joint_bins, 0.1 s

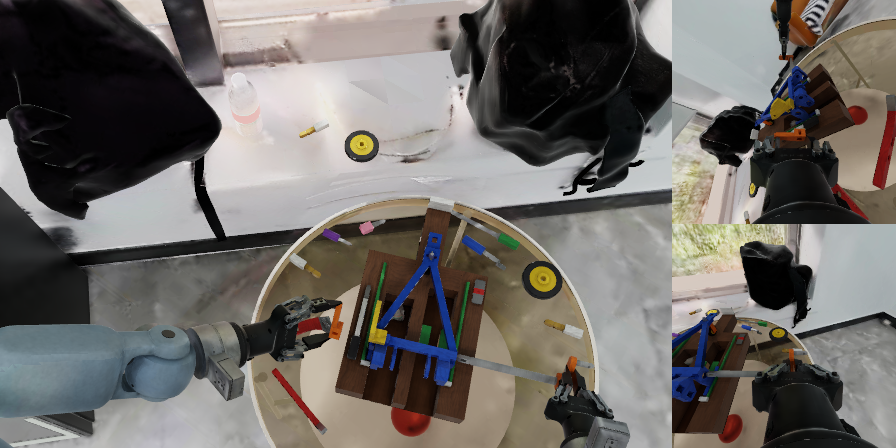R joints -150 -14 86 129 94 -1 45, 470 -240 164, 76 11 -64, 15 -99 1, 9. L joints -21 -9 95 -124 -4 2 -13, 404 135 159, 63 -62 -46, -64 -9 -76, 63. Camera 129 17 1232, 37 15 -92, 39 -92 0

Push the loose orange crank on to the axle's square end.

128 127 128 129 128 128 129 0 128 128 128 128 128 128 128 53
